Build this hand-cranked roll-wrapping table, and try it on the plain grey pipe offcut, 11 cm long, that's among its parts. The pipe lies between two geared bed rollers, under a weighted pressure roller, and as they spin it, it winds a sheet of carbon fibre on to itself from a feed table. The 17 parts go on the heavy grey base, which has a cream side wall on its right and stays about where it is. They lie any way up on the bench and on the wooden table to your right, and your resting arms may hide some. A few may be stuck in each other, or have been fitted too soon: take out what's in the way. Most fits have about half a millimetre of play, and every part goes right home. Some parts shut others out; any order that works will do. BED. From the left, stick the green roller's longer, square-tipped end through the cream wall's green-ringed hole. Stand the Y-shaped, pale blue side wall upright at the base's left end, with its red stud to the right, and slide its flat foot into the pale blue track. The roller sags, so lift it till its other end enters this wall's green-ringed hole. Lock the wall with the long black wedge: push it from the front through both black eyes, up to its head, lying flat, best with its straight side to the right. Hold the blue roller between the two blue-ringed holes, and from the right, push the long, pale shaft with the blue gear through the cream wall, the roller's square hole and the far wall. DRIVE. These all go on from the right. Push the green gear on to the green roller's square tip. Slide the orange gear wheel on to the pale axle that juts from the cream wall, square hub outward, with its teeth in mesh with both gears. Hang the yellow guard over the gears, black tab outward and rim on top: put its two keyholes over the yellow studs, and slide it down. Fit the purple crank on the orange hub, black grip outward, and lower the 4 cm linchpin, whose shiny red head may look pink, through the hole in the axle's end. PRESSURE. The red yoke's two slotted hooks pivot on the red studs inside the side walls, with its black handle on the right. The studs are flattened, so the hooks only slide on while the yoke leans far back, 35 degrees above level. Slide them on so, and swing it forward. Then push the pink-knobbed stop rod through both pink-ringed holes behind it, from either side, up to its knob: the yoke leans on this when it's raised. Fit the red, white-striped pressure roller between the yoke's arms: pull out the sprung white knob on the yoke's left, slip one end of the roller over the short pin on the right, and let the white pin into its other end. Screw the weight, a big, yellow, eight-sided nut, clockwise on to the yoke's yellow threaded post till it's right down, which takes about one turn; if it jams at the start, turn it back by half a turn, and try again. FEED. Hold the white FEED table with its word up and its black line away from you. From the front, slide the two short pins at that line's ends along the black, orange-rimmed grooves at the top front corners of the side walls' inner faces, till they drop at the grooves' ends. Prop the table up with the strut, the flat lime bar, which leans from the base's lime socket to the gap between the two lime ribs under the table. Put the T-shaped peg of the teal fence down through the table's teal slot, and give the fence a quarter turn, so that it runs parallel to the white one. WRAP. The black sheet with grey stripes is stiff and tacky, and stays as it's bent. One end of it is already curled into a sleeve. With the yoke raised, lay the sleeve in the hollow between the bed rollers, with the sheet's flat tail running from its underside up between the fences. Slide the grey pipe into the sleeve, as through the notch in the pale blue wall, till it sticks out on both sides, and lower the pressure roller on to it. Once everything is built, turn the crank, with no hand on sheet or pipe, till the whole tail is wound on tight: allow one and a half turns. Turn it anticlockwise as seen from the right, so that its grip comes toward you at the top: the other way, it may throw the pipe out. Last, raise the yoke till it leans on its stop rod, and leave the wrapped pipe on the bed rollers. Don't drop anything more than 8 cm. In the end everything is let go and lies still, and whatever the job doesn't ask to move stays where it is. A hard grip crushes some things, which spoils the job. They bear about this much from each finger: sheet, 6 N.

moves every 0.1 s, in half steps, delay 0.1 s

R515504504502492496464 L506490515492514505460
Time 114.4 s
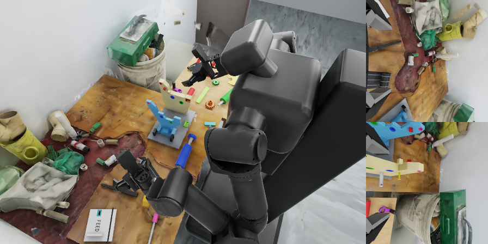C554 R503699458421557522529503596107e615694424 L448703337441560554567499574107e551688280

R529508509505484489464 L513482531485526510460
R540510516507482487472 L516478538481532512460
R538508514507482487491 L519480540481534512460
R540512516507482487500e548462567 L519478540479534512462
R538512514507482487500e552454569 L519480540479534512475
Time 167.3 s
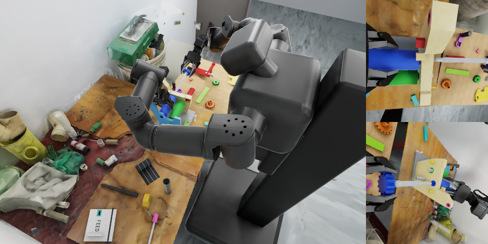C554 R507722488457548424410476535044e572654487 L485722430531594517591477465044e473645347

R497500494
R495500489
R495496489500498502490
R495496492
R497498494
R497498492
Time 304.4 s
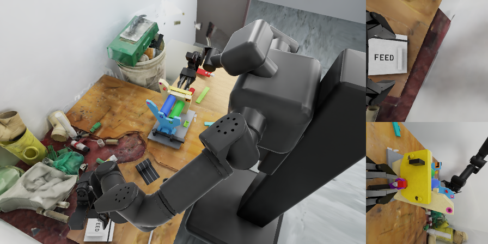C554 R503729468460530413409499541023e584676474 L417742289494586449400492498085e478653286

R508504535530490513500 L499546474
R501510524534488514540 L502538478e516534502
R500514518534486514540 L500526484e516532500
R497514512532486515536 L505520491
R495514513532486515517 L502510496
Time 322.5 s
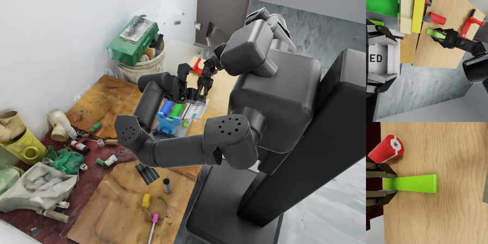C554 R531760479477587458587499450025e600648491 L525707426557575533582453467060e472654336

L477506507501496506490
L477506509501494506490
L477504509501494506490
L477504507501494506490
L475506507501496506490
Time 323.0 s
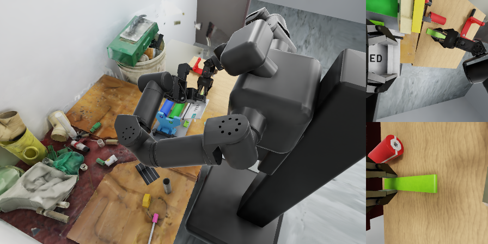C554 R531760479477587458587499450025e600648491 L525707426556576533582453467060e472654336

L475506507501496506490
L477506507501494506490
L477506507503494506490
L477506507503496506490
L477506507501496506490
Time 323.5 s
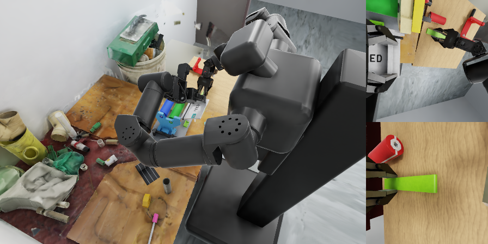C554 R531760479477587458587499450025e600648491 L525707426557575533582453466060e472654336

L477506509501494506490
L477504509501494506490
L477506507501494506490
L477506507501494506490
L486504502501496506490
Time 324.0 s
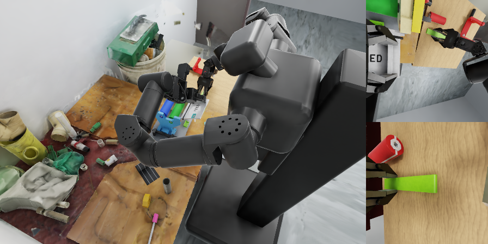C554 R531760479477587458587499450025e600648491 L525707426557576533582453467060e472654336

L496504496503496506490
L496504498503496506490
L494502503
L492502505
L494504505
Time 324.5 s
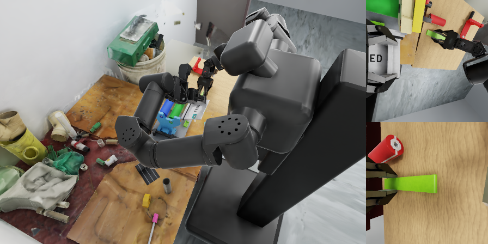C554 R531760479477587458587499450025e600648491 L525708426554577534583455467060e473655335

L492506503
L492508503
L492506501
L490506497
L490502497
L489500495
L490498497
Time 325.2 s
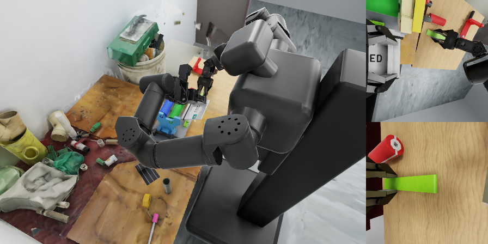C554 R531760479477587458587499450025e600648491 L525709426554577535584456468060e472655335

L492494501e494486501
L504490504e497488506
L507494505
L511498505
L513498505
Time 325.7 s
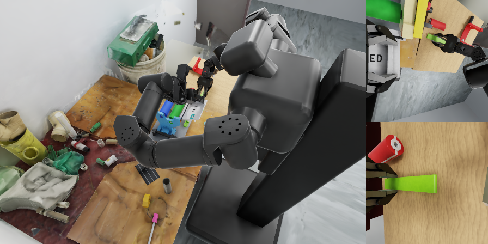C554 R531760479477587458587499450025e600648491 L522709427552578535585457469060e472654335

L508498501
L506496497
L508494497
L508494497
L510494499
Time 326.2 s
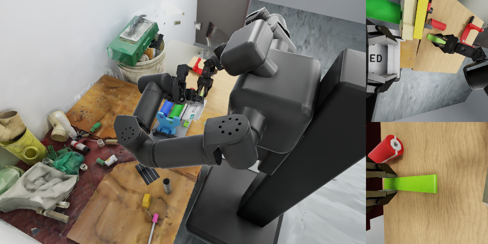C554 R531760479477587458587499450025e600648491 L522709427552578535585457469060e472654335

L510494499
L510494499
L510494499
L508494499
L506496499
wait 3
